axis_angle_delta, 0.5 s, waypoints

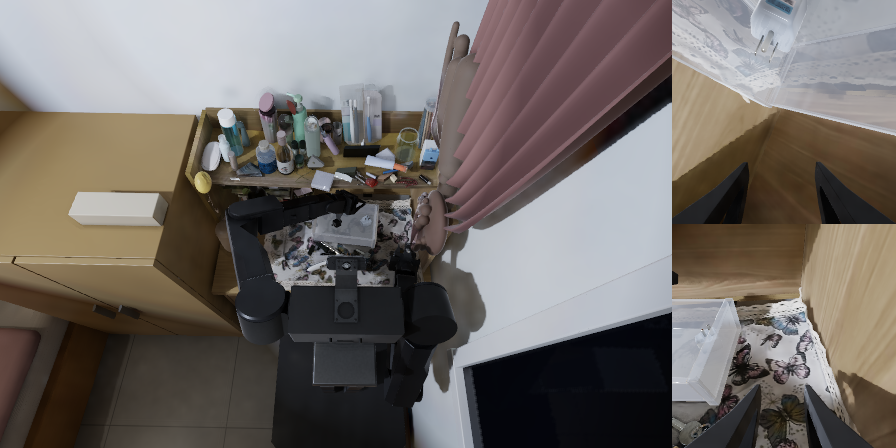R 317 -221 137, 92 -10 -37, -10 -99 0, 30. L 521 -62 127, 38 -78 -50, 71 59 -38, 47. Camera -193 27 1303, 46 0 -89, 2 -100 1

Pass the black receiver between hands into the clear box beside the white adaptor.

right position: 0.0 0.0 0.0; rotation: -0.32 0.73 -0.61 0.1
left position: -3.4 2.5 1.2; rotation: -0.43 0.63 0.65 35.0; gripper: 4.2
